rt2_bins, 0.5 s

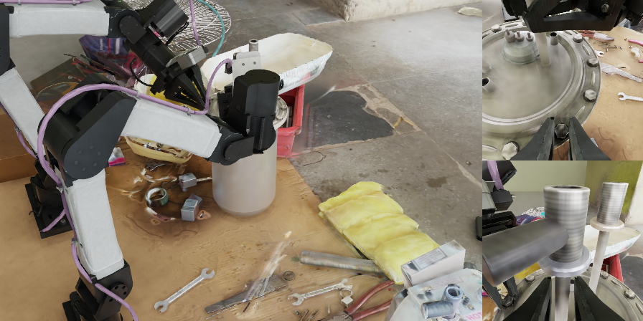R 358 29 298, 27 96 -5, 96 -27 4, 17. L 305 84 250, 42 -73 -54, -87 -50 0, 11. Camera -86 -905 859, 35 74 -58, 90 -44 0

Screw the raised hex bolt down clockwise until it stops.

0 128 128 128 128 128 129 255 133 131 128 128 129 86 255
